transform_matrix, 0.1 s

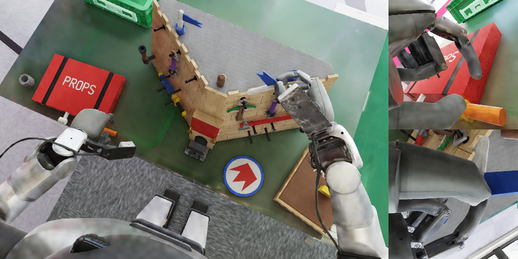R 478 -110 388, -9 95 -30, 99 4 -16, 10, tips 96 106 119, 78 138 116, 44 105 59, 26 112 67, 5 111 69. L 295 299 68, 1 11 -99, -100 1 -1, 27, tips 47 -103 136, 37 -155 131, 12 -108 69, -7 -113 76, -29 -111 74. Camera 183 -33 974, 22 9 -97, 36 -93 0
right matrix: 0.138 0.987 -0.087 0.478 0.314 0.040 0.949 -0.110 0.940 -0.158 -0.304 0.388; gripper: 0.010; thumb: 0.096 0.106 0.119; index: 0.078 0.138 0.116; middle: 0.044 0.105 0.059; ring: 0.026 0.112 0.067; little: 0.005 0.111 0.069
left matrix: -0.011 -1.000 0.014 0.295 -0.994 0.013 0.111 0.299 -0.111 -0.012 -0.994 0.068; gripper: 0.027; thumb: 0.047 -0.103 0.136; index: 0.037 -0.155 0.131; middle: 0.012 -0.108 0.069; ring: -0.007 -0.113 0.076; little: -0.029 -0.111 0.074

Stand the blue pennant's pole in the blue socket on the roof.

right matrix: 0.078 0.997 0.008 0.512 0.543 -0.049 0.838 -0.125 0.836 -0.061 -0.545 0.399; gripper: 0.000; thumb: 0.096 0.105 0.120
left matrix: 0.031 -1.000 -0.003 0.291 -0.985 -0.031 0.171 0.303 -0.171 -0.002 -0.985 0.052; gripper: 0.031; thumb: 0.046 -0.104 0.136
